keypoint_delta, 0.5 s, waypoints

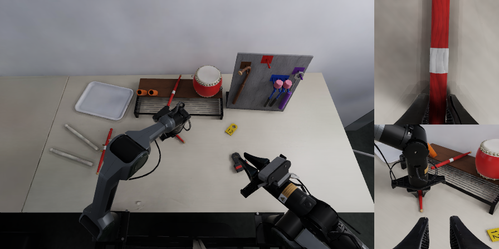R 163 583 175, -58 35 74, 79 0 62, 17. L -85 836 391, -21 97 16, 70 3 71, 12. Camera 850, -2 89 45, 100 2 0

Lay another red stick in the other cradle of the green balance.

R500500500503500503496500497 L485453471501500494516502514
